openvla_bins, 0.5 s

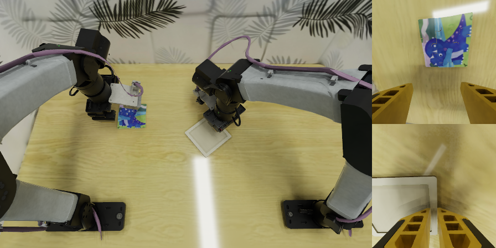R 105 -1 668, 0 37 93, 78 -58 23, 8. L -215 -58 631, 1 24 97, -2 97 -24, 65. Camera 633, 1 -37 -93

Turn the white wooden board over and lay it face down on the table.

132 123 122 107 112 130 13 167 121 112 157 147 157 177
